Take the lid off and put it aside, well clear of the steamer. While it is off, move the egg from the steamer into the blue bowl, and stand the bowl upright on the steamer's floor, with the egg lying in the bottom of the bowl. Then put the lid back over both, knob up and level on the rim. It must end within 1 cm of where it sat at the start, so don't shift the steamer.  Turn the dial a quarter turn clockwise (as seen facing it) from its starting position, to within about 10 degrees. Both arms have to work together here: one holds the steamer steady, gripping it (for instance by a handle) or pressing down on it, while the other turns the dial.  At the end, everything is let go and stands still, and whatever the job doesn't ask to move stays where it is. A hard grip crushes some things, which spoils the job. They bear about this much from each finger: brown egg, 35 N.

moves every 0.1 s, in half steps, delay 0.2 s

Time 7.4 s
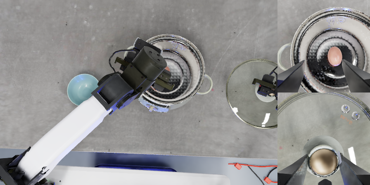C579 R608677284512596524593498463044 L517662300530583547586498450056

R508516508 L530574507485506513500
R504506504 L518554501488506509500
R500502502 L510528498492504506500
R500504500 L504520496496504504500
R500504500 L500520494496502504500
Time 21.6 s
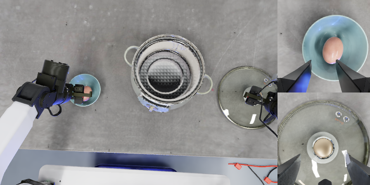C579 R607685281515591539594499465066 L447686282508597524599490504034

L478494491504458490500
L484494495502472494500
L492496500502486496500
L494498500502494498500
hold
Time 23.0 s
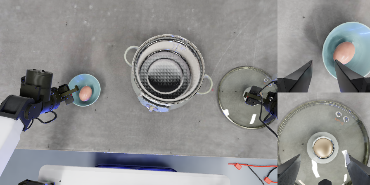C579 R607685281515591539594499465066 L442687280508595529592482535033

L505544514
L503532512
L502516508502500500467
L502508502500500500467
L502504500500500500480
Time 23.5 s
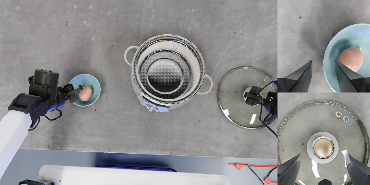C579 R607685281515591539594499465066 L442696282508595529592482535020

hold
hold
L500504498
L500494498
L500484498
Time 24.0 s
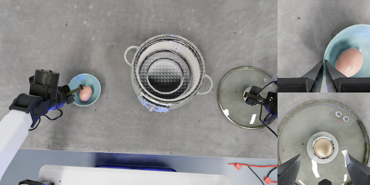C579 R607685281515591539594499465066 L443696283508595530592481535003

L500466498
L498452500
L500452502
L500460500
L500478498
L500488500
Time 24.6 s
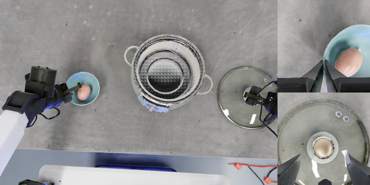C579 R607685281515591539594499465066 L442688282508596528592482535003

L500494502
L500494504
L500494504
L500494502
L500496502
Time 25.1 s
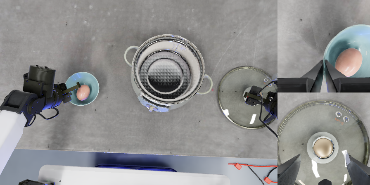C579 R607685281515591539594499465066 L442687282508596528592482535003

hold
hold
hold
L500488500
L500476500
L500444500
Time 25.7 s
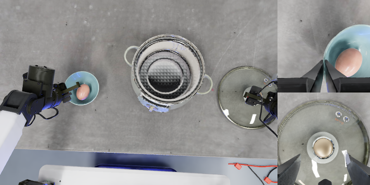C579 R607685281515591539594499465066 L442686282508595529592482535003

L500420498
L514392499
L526378499
L568402507500510498498
L601434513502520496498
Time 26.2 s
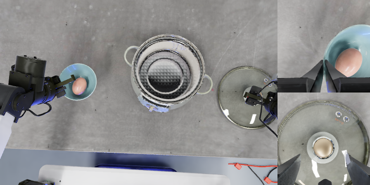C579 R607685281515591539594499465066 L445664285509594532592480533003

L633474522506526496498
L648494531508526494498
L654504537510524494498
L652504543514522493498
L652500545516524493498
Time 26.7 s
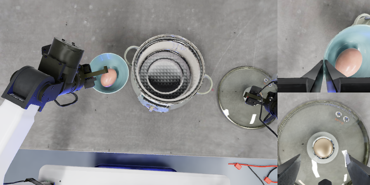C579 R607685281515591539594499465066 L476655291519592533596475513003

L652500545514524491498
L638506540512522493498
L626512534512522495498
L593532524504518502498
L567550517496512508498
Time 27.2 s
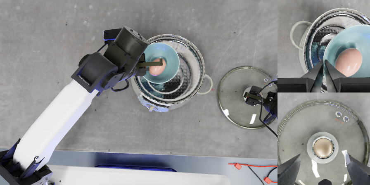C579 R607685281515591539594499465066 L510655300532587538595469492003

L528580507487506515498
L508602500481502521498
L498598496479502521498
L498590496481502519498
L496566496487500515498
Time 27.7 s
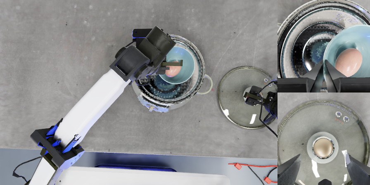C579 R607685281515591539594499465066 L518672303525592528597477490003

L498550498490500508498
L498536500496500504498
L500532500
L502518502
L504506504
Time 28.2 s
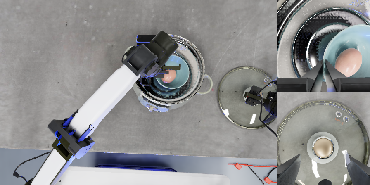C579 R607685281515591539594499465066 L517683302519596521598483491003

L502506502
L502504500
L500504500
L500504500
L500506500
L500504500
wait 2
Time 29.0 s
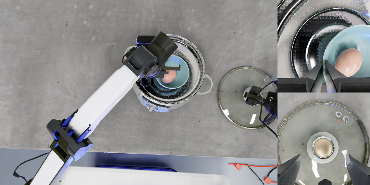C579 R607685281515591539594499465066 L518683302520595522598482491003

hold
R502512504494500500500 L500502500500500502520
R502526510488500503500 L500502500500500502520
R505544516482500507500 L498504498498500502516
R509554520478500507500 L498506498
R507548516484500505500 L498504498
R504536510494500502500
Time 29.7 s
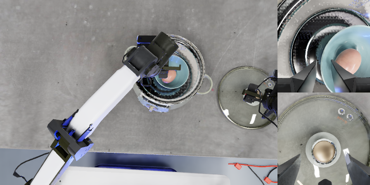C579 R608693284512595529594499465066 L518683302519596522598483491022

R502514508500500500460 L498488498
R502504506502500500460 L496476496
R502502500500500500460 L492458492502500498500
R500500502500500500460 L489446488502500498500
R500500502500502500460 L487418487508500492500
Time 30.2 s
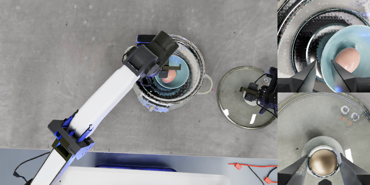C579 R609697285511596526594499465044 L517681301519596522598483491022

R500500500500502500460 L485404483511500487500
L479420481516506489505
L477436481518510491505
R500492502 L459454470526524497500
R500482500 L440460461536536500500
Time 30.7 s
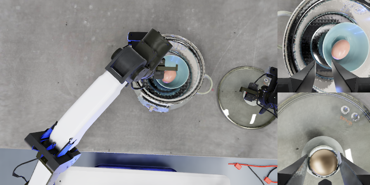C579 R609697285511596526594499465044 L512664297525593529597478487026

R500466500 L420454450546548502500
R500450502 L409452446552554502500
R502442508 L418458454548550502500
R505440512508500498490 L434462461542542500500
R505458512508500498490 L461472476530530499500
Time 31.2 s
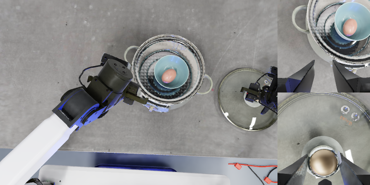C579 R608693283510597523594499465044 L491657282534583544587491451026

R504474508506500498490 L479476483520522499500
R504482508506500498490 L496484494510512498500
R504480510508500498490 L502486498504506496500
R505480512508498496490 L504488502
R505480512508498496490 L506490502
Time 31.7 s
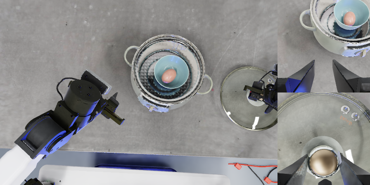C579 R608690283510597522594499465044 L484655279539578550579500439026

R505484512506498498490 L506490500
R502490510 L506488500
R502494504 L504490500
L502494500
hold
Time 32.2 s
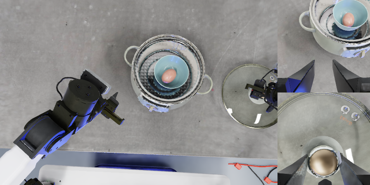C579 R609688285511596525594499465044 L485654279540577550578499438026

hold
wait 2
R500488500
R498476500
R498444500
R498418498
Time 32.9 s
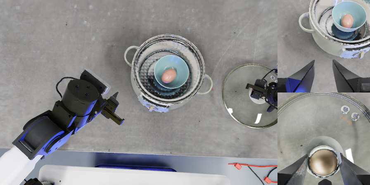C579 R609686285511596526594499465044 L485654279541576550578499438026

R480388501
R462372502
R416390506496484500490
R382418511494468502490
R355466517490458502490
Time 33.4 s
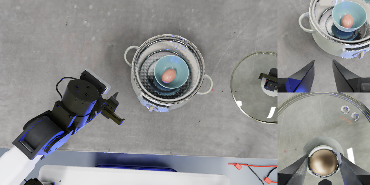C579 R603658289512595530595498468044 L485654279541576550578499438026

R347492523492456502490
R347508525494458500490
R347508529496460500490
R349506531498460498490
R351508533498460498490
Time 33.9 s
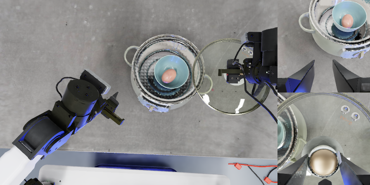C579 R566653295499596529600500506044 L485654279541576550578499438026

R361510528498464498490
R369510524498464496490
R397514519498472496490
R423522514496478496490
R464538506496488496490
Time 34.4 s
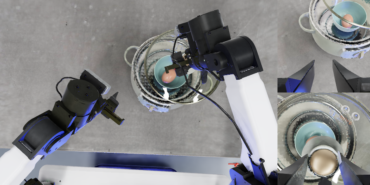C579 R531653302489595529593500536044 L485654279541576550578499438026

R488550503496496496490
R500544502
R498530506
R500520506
R500520504
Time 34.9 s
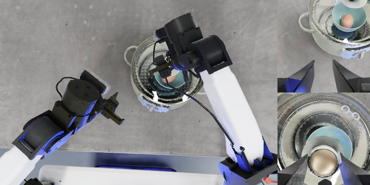C579 R527662302490596525591500540044 L485654279541576550578499438026

R500516500
R498510500
R498508500
R500506500
R500508500
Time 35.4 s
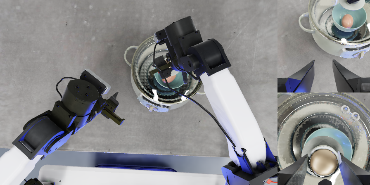C579 R527663303490596526592499540044 L485654279541576550578499438026

R500508498
R500506500
hold
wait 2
R500500500500500500523
R500500500500500500523
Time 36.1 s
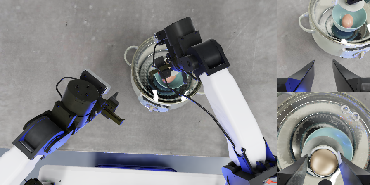C579 R527664303490596526592499540044 L485654279541576550578499438026

R500500500500500500520
R502510494
R502512494
R502512494
R502510496
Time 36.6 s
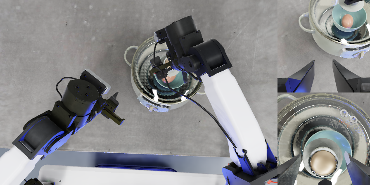C579 R527663304489595528592499540066 L485654279541576550578499438026

R502494494 L510506494504496500500
R504478494 L519510487506494498500
R509458488 L545524472512484493500
R517446481500502500500 L564532463518474489500
R537466472496520506500 L586552448525464483500
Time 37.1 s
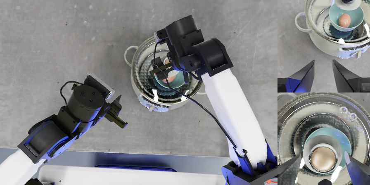C579 R528659302489596527592499540066 L489656275541574553579500439027

R553488470492536510500 L596562446531454479500
R580502464493558518500 L578574458523464483500
R594508458493570524500 L553572478513476487500
R606510455495576526500 L526552495506488492500
R604512457495578528500 L516536497504494496500
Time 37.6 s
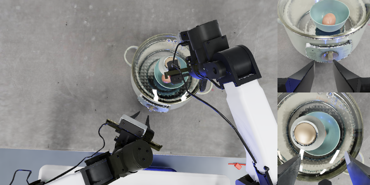C579 R543657293490597524599508510066 L508674263534561571590501457027

R581516468495568524500 L506514504504494498500
R559518477495558520500 L502506502
R537534484499536514460
R528544489500518508460
R516540497504508504474 L496502502
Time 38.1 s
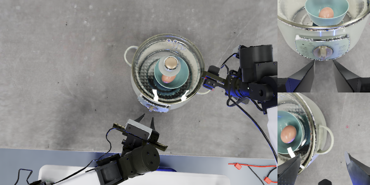C579 R562663284487596524590522462053 L511678262534560573591499459027

R506532504504502502493 L496500502
R500512506
R500500506
R500496504
hold
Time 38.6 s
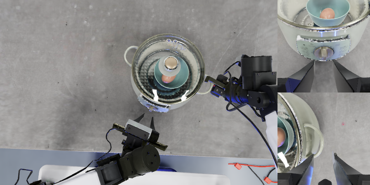C579 R564670284486596525589523460027 L511678262533559574592500460027

hold
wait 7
R500508504 L502506502504500498500
R498514508 L502512506508500496500
R497532516 L507522512518500491500
R497548522 L513526519527500487500
